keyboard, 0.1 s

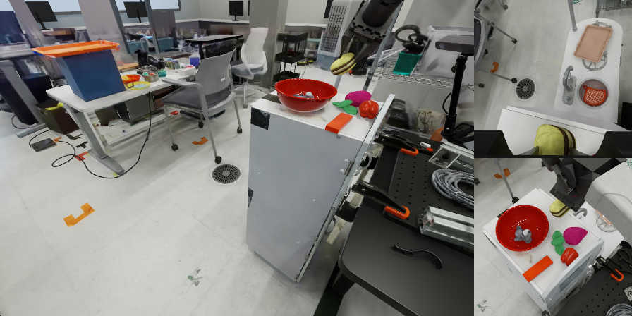R 303 121 582, 5 78 63, 85 30 -44, 32. Camera 226, -1 63 78, 100 1 0

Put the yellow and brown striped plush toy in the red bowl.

> a3 r1 s1 q1 x32
